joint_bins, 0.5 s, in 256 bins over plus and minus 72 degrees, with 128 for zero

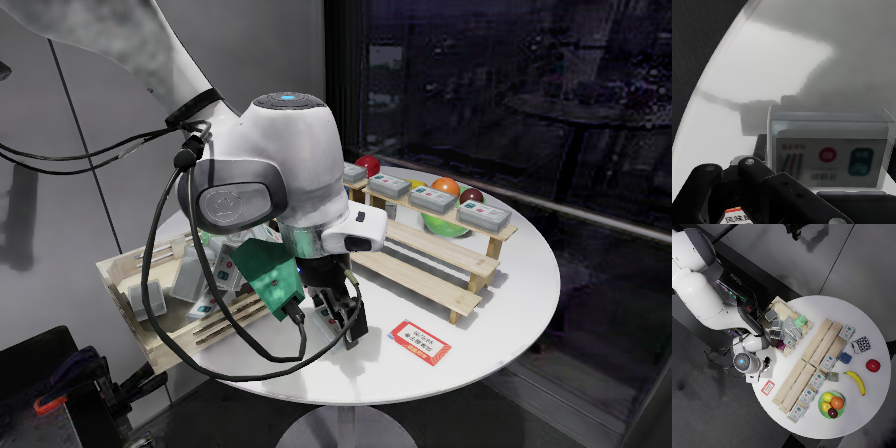R joints 0 14 -19 -141 17 162 -20, 486 -180 38, 14 -3 -99, 21 98 0, 76. Camera 200 -490 453, 60 64 -49, 73 -69 -1

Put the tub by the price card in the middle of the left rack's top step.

137 116 133 145 112 101 149 112
